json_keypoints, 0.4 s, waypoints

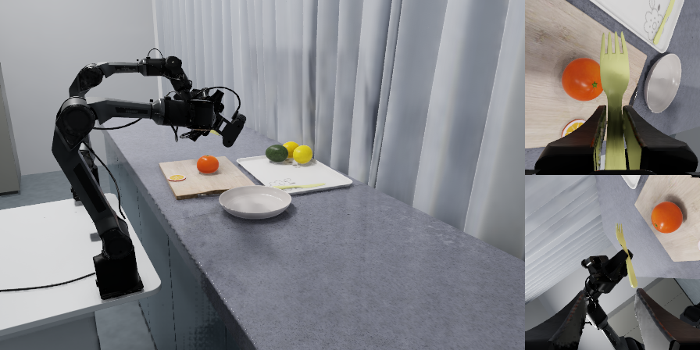R 296 -117 236, 38 89 -26, -57 1 -82, 45. L 342 103 163, 24 -58 -78, 25 -74 63, 17. Camera -110 -1232 480, 43 84 -33, 89 -46 0
{"right": {"points": [249.8, -223.1, 267.1, 314.2, -116.9, 263.0, 277.0, -116.2, 209.9]}, "left": {"points": [312.3, 172.5, 256.4, 346.1, 89.1, 174.8, 337.0, 116.0, 151.8]}}

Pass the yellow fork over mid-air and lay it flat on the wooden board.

{"right": {"points": [251.9, -223.3, 266.0, 316.2, -117.0, 262.0, 278.7, -115.9, 209.5]}, "left": {"points": [305.1, 192.8, 236.1, 345.4, 147.5, 132.1, 342.3, 165.9, 124.8]}}
